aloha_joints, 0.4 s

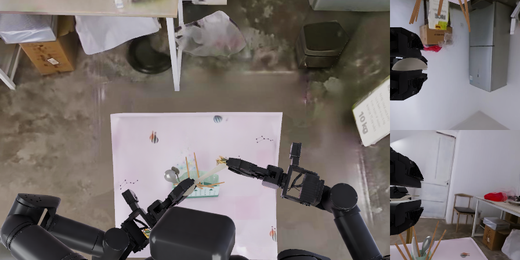R joints 9 -53 -3 -116 -134 51 0, 367 -106 373, 36 93 -7, 12 -12 -99, 23. L joints 106 123 39 -140 148 -48 -52, 317 17 328, 64 -75 17, -11 14 98, 20. Camera 0 -6 1359, 44 1 -90, 0 -100 -1
[1.842, 2.152, 0.687, -2.442, 2.585, -0.842, -0.915, 0.24, 0.155, -0.930, -0.061, -2.023, -2.339, 0.889, 0.005, 0.28]

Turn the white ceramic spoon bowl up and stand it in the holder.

[1.620, 2.091, 0.567, -2.526, 2.512, -0.802, -0.623, 0.00, 0.306, -0.890, -0.245, -2.127, -2.099, 0.896, 0.054, 0.29]
